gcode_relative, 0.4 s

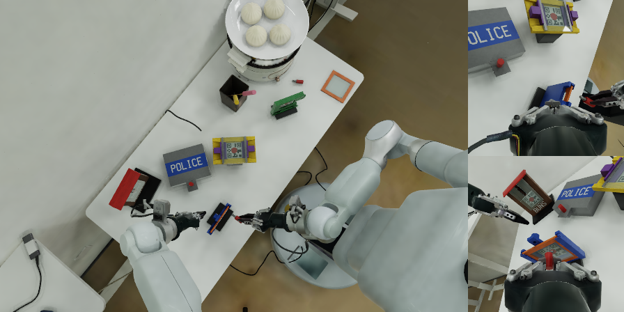R 386 191 143, 70 49 -52, 1 -73 -68, 14. L 498 249 169, -25 -45 -86, -81 -40 44, 0. Camera 434 161 1176, 10 -13 -99, -80 -60 0

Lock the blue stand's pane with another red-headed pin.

T1 G91 G1 X3.0 Y18.3 Z-1.2 A1.0 B-0.1 C0.4 S0.0
T2 G91 G1 X-1.0 Y1.0 Z0.3 A0.3 B0.0 C-0.1 S0.0
